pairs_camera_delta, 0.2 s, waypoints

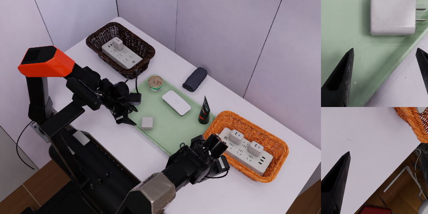R 191 209 1005, 51 23 83, 81 -46 -37, 70. L -104 41 1241, 61 44 66, -2 84 -54, 62. Camera 1115, 0 -55 -84

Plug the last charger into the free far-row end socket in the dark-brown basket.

R: grip=+1 | L: position x=+2 y=+2 z=+0 rotation rx=+0.0 ry=+0.4 rz=+0.4 grip=+1
